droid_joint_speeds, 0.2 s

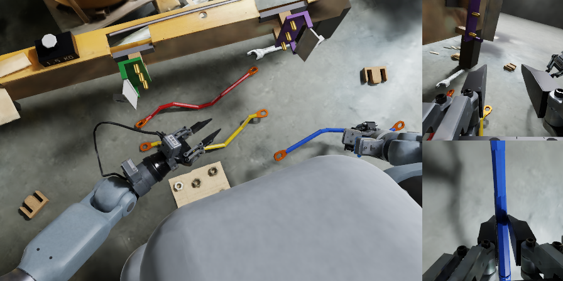R joints -116 14 12 103 10 -17 8, 163 -449 87, 38 -3 -93, 84 -40 36, 13. L joints 52 -40 39 -96 -44 -27 23, 286 -51 279, 28 -96 -8, -93 -29 23, 35. Camera 101 23 1206, 16 -6 -98, -35 -94 0

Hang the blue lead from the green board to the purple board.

[-0.15, -0.31, 0.15, 0.10, 0.36, 0.26, -0.21, 1.00, 0.04, -0.18, 0.04, 0.06, -0.04, 0.10, -0.10, 0.67]
